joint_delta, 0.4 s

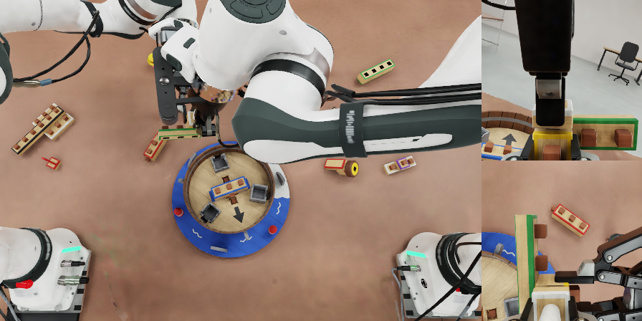R joints 21 15 46 -108 -11 137 -29, 286 101 300, 9 32 -94, 97 17 15, 31. L joints -19 43 -16 -84 -41 63 119, 302 118 268, -97 -16 -16, -20 93 31, 31. Camera 0 1 849, 32 1 -95, 1 -100 0

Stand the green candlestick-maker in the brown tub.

R506511494489490518514469 L502492497495489498495469
